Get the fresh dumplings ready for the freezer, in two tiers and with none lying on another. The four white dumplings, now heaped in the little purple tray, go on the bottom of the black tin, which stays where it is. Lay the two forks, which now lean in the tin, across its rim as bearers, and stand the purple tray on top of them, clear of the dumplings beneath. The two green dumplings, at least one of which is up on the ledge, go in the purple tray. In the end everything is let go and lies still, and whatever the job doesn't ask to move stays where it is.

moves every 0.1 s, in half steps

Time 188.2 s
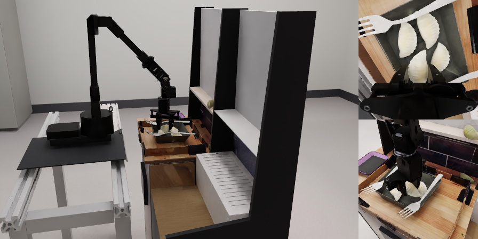C518 R487598523501600500598499483031

R495508495
R499504498
hold
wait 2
R498510501
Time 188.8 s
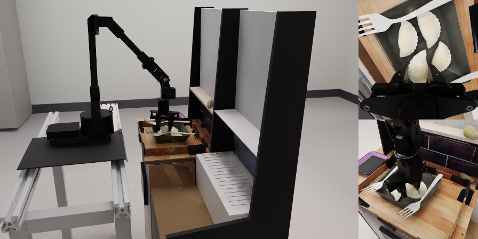C518 R487599523500600500598499482031

R494518500
R494518500499498502490
R496512501
R499512502
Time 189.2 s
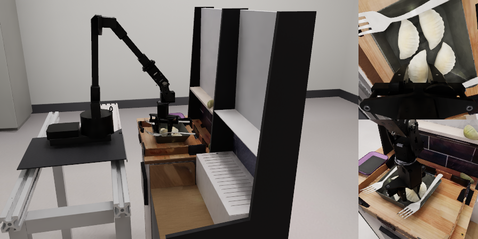C518 R486602523500600500598500482031

R501514504
R501516502
R501514502501500498490
R499508502
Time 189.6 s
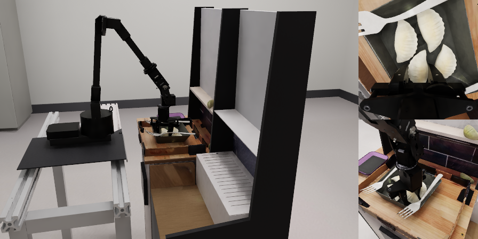C518 R487605523501600500598499482031

hold
hold
hold
R499500502498500501514
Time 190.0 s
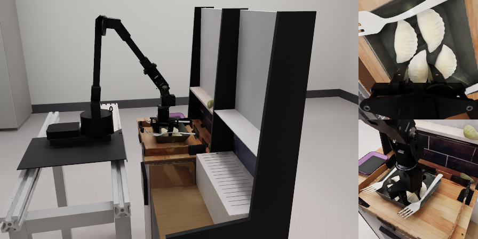C518 R487605523501600500598499482031

R499500502498500501505
hold
hold
hold
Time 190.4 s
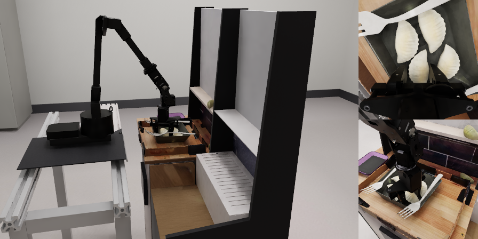C518 R487605523501600500598499482036

hold
hold
R510466501501500496500
R516432500502500492500
R512440495502484494500
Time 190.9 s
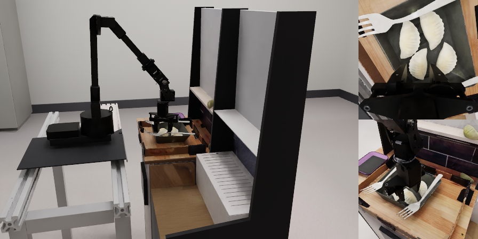C518 R487599523500600500599500484036

R508464494501468496500
R502484492500462500500
R506486491501462498500
R509488490499464498490
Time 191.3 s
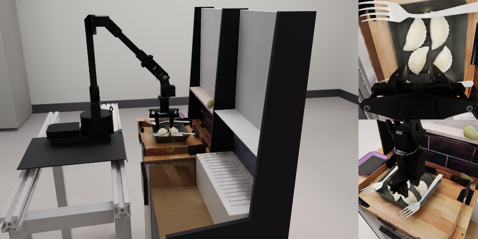C518 R487596522500600500599500512034

R507488489499464498490
R507488489501462498494
R507490489500462500500
R509492490500462500500
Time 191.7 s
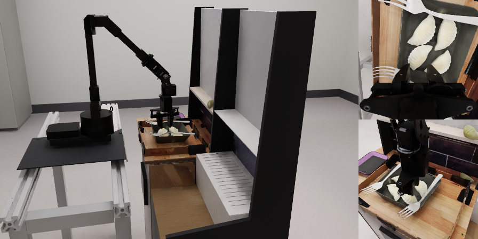C518 R487595521500600500592500540026

R509492490501462498500
R507492489501464498500
R507492489500464500500
R508492488500462500500
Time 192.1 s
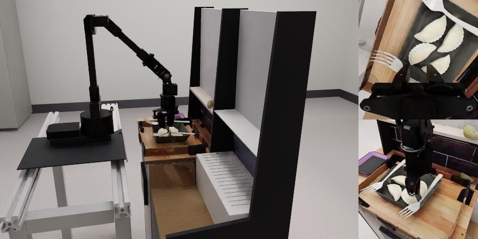C518 R488594519499600500576501565026

R508494488501462498500
R506494487500464500500
R505494489500464500500
R507496489500462500500
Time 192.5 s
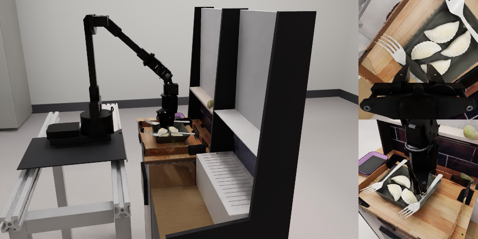C518 R489594517499600500554501584026

R506496487500462500500
R508494488500462500500
R508494488500462500500
R508494488500462500500
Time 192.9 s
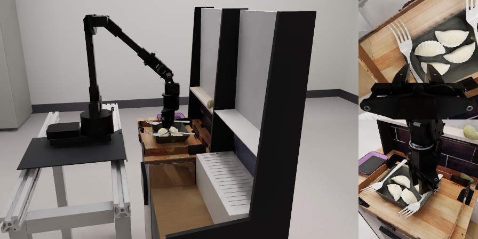C518 R490593515499600500527501596026

R506494485499462502500
R506494487499462502500
R506496487500462500500
R506496487500462500500
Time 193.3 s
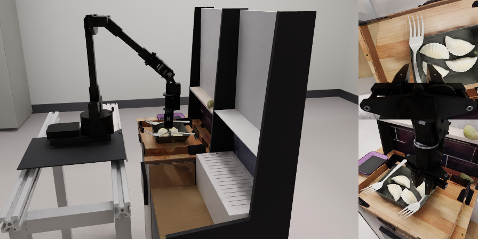C518 R490593514498600499498501600026

R506496487500462500500
R502496492500480500500
R501496496
R501498496
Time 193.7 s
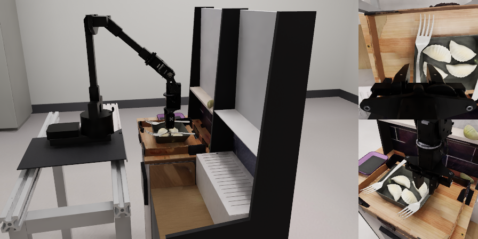C518 R491592513498600499486500599026

R501498496
R503496497
R503498497
R503498497
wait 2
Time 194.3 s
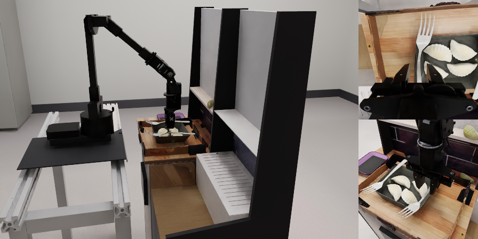C518 R491592512499600499486500599026

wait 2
R494518498499500502500
R490534499499498504500
R490528499
R496524499
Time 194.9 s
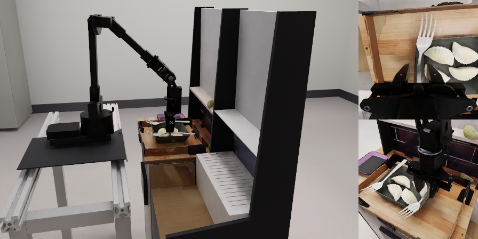C518 R491595512497600499486500599026

R500526500501500498500
R500522500
R496512501
R498504499
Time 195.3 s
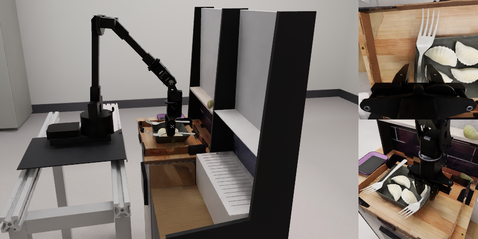C518 R491598512498600499486500599026

hold
R496504501
R496504501500500500473
R498502499500500500473
R500500500501500498487
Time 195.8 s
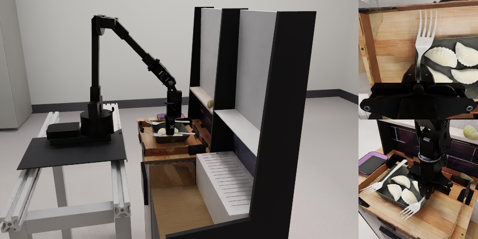C518 R491599512498600499486500599007

R500500500501500498494
R500502500500500500494
R500500500500500500494
R506488502499500496494
R510476501
R506474502
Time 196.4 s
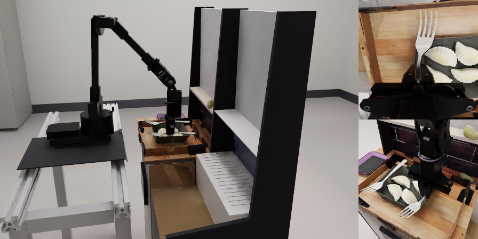C518 R491598512498600499486501599007

R503476503
R499484502
R502490501
R502492501
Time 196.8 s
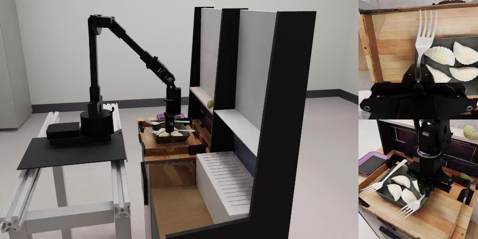C518 R491596512499600499486501599007

R502494501
R502494501
R504492501
R502494501
R502496501
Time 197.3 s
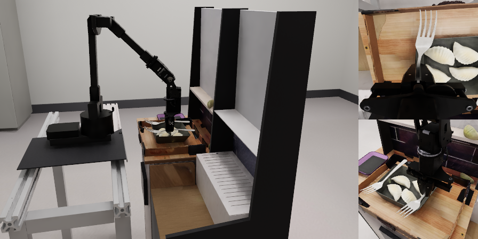C518 R491596512498600499486501599007

hold
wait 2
R499500525502498501494
R497502543
R495502548502496501494
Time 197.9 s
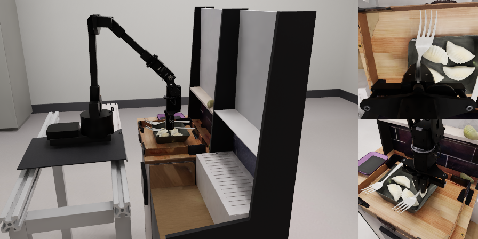C518 R491595517499600499484501599007

R494502536
R497508528
R496514522500498500494
R497514518
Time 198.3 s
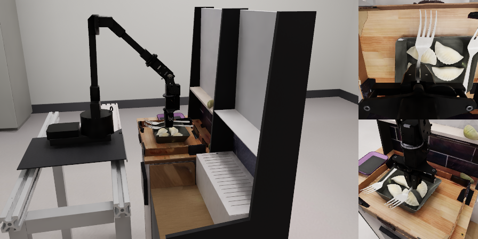C518 R490595521499600499482501598007

R498514516
R496516515502500501494
R496516515
R496516515
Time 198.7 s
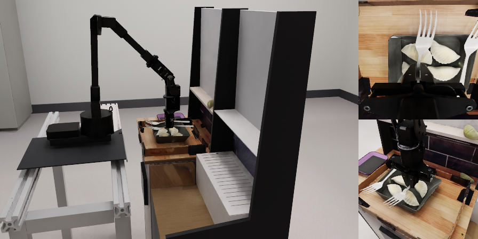C518 R490597524500600499481501598007

R497514512
R496510507
R497506503
R497506503
R495506503
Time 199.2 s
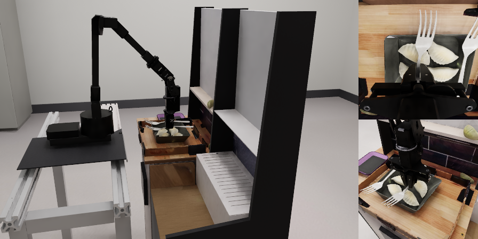C518 R490598525500600499480501598007

R497506503
R499504502
hold
hold
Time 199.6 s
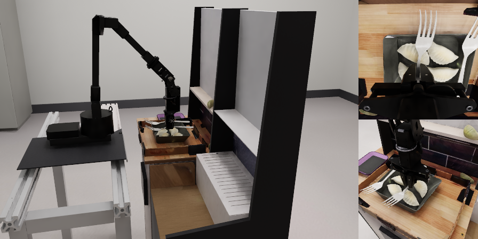C518 R490598525500600499480501598007

hold
R500500500500498500514
R500500500500498500513
R500500500500500500510
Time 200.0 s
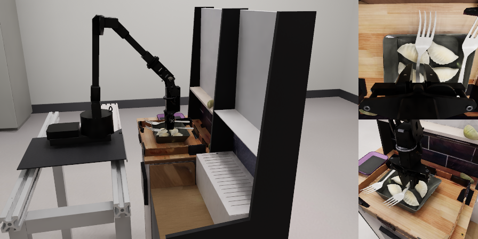C518 R490598525500600499480501598018

hold
hold
hold
R504478518501500496500
R509454536502500494500
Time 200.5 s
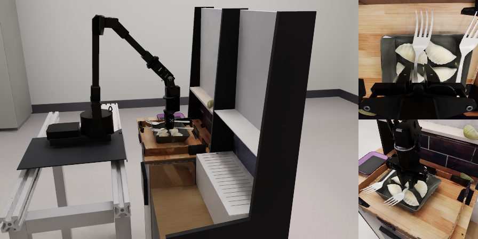C518 R490597527500600499481501598018

R503466557493498494500
R500486568487496494500
R493500573482492499500
R495500571482494499500
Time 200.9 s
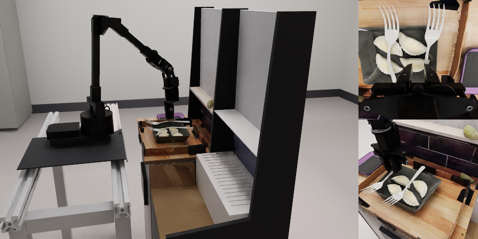C518 R490594541504600492482508598018

R497500572482494497500
R499500572483494495500
R499500543488494499500
R499500543490494499500
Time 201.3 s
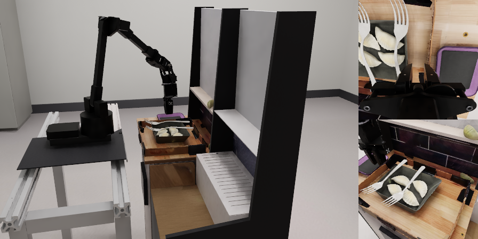C518 R489594554506598483479517596018

R499500556484496498500
R500500570483496495500
R498500545488496497500
R499500543488496497500
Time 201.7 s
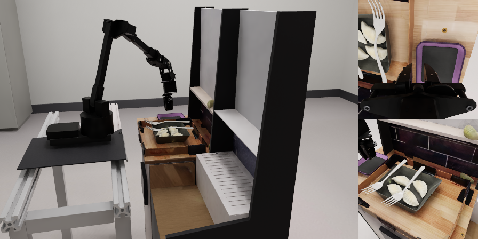C518 R488594564508597476477525594018

R500500552485498496500
R499502558485496496500
R496502545486496498500
R500506531486500498500
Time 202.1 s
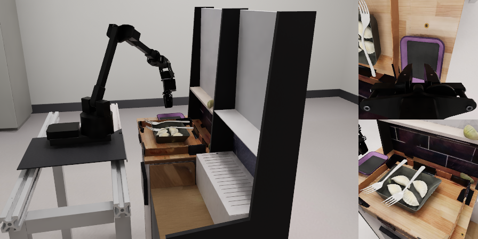C518 R488594574510594467477535591018

R502512523486500498500
R499512520488500499500
R498510516488500497500
R500506515490500497500
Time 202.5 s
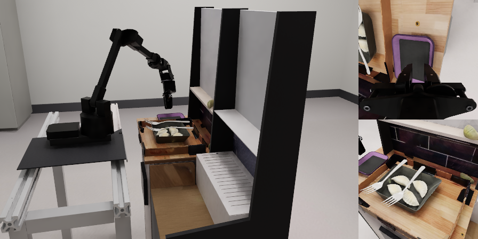C518 R488597578511591461478541589018

R501506511492500498500
R502506509492500498500
R500504508492500498500
R499504512492500498500
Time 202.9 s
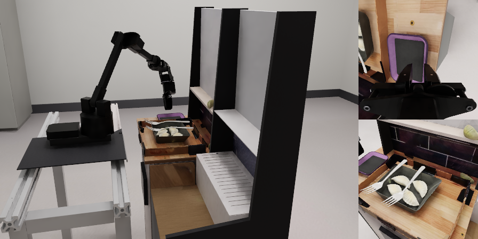C518 R488598581512590457478545587018

R500502506494500498500
hold
R503498497
R503496497
R503496497
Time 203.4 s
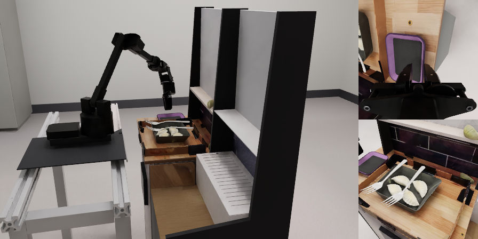C518 R488599582512589456478546586018

R503498497
hold
hold
R499516498498500501500
R499534496
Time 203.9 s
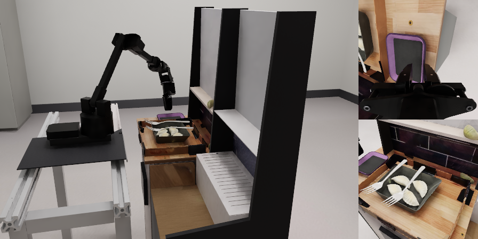C518 R487600581512588454478547585018

R501540496
R502536499
R502520501
R501510498
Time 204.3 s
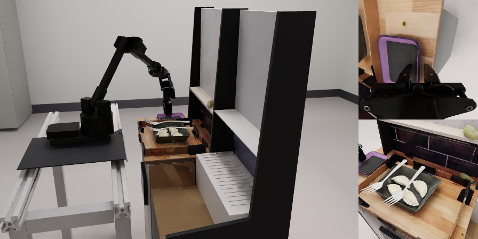C518 R487605581511587453478549585018

hold
hold
R502502501502500499481
R502502501502500499481
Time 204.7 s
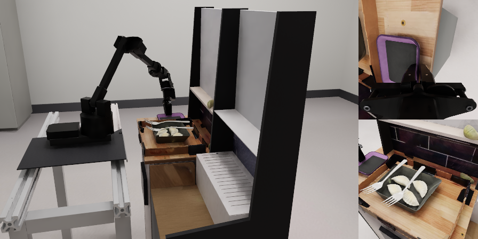C518 R488605581512588453478548585005

R502500501500500500493
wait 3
R501482502502498499497
R504462507504498499497
R505444505
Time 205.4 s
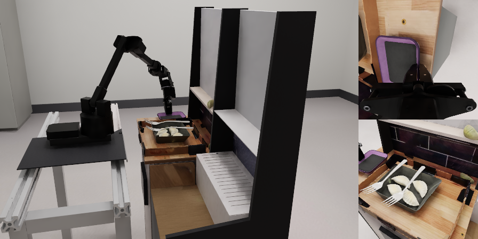C518 R488603582512588454478547585003

R503428505
R499438502502502501497
R498452499
R496474499
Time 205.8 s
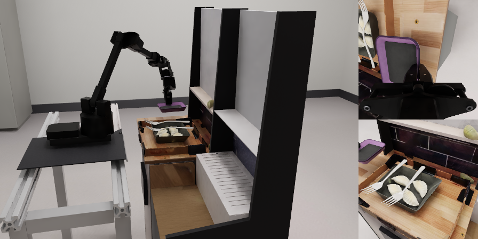C518 R488593582513588455479547586003

R498486499
R500492500
R500492500
R500494500
R500494500
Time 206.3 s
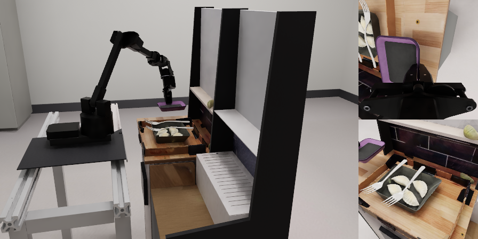C518 R488592582513588455479547586003

R500494500
R500496500
hold
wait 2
R497500474497486503497
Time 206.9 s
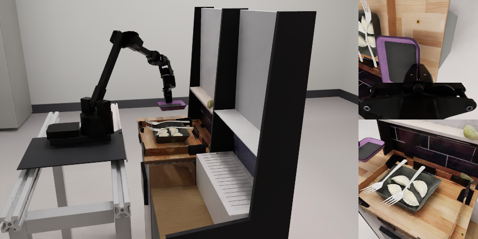C518 R488591581513588455477547585003

R491500450495470505497
R489502443497464503497
R492502446498462499497
R493500448500462500497
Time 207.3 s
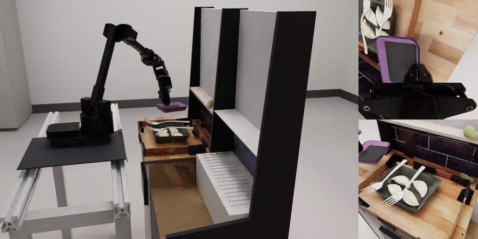C518 R486591571522588458455548575003

R493500448500462500497
R495502449500462500497
R493502448500462500497
R493502448502462501497
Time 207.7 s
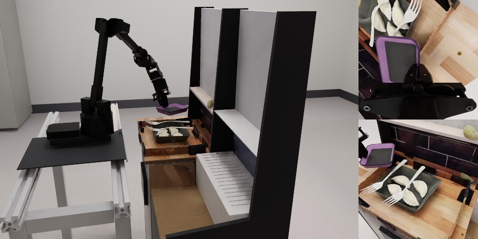C518 R485591562533588466435547560003

R493502448502462501497
R493500450500462500497
R493500450500462500497
R495500451502462501497
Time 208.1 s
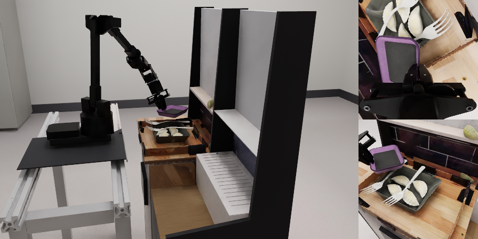C518 R484590552541588477420547539003

R493500448502462501497
R493500450501462498497
R493502450501462498497
R493502450500460500497
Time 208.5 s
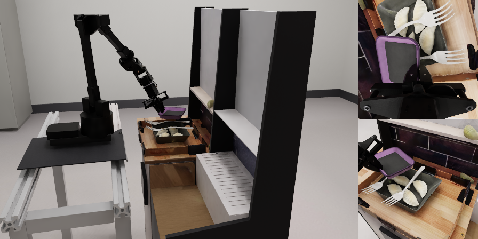C518 R483590543546588490413547513003

R493502450500462500497
R491502456500468500497
R490504462501476502497
R490504468503482503497
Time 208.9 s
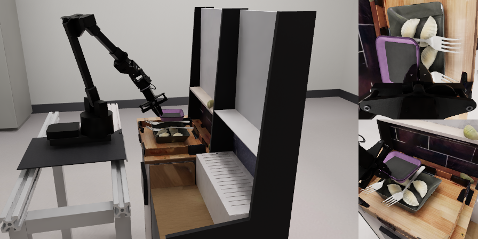C518 R482590535547589500412546490003

R494504478501490502497
R495510488504494501497
R495516495506492502497
R494518492504492501497
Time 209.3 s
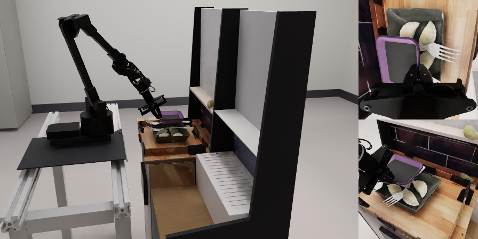C518 R482591533546589505413546485003

R496518493504494501497
R494520492503494503497
R493518494503494503497
R493514494
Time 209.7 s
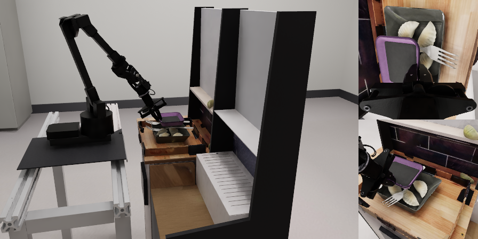C518 R482593532546588509414547481003

R495508496
R496506499
R496506499
R495506496
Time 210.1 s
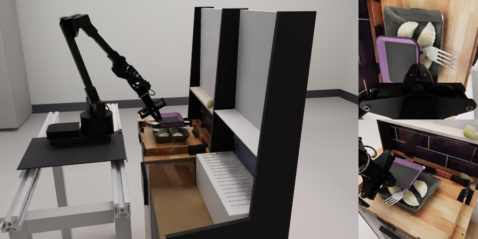C518 R482594532546588509414547481003

R497506497
R498504499
R498504499
hold
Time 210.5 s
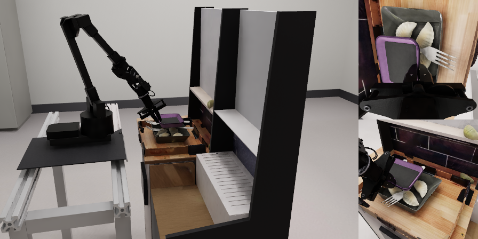C518 R481594531545589509413546481003

hold
hold
hold
R500500500500500500514
R498500499500500500511
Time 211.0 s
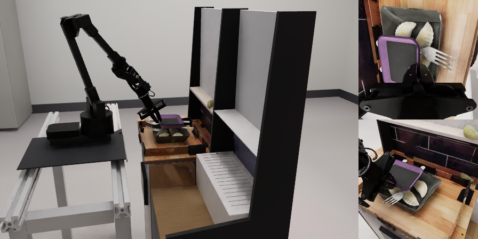C518 R481594531545589509413546481009

R500500500500502500508
hold
hold
hold
R505470497499496496500
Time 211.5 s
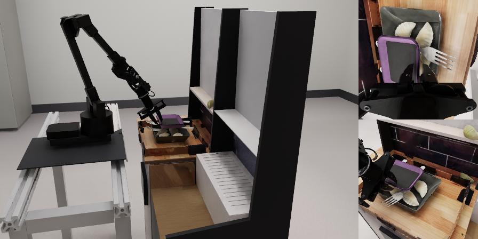C518 R481594531545589509413546480013

R510438494501494490500
R529432479508516494520
R542444466512534503520
R548456461512538509512
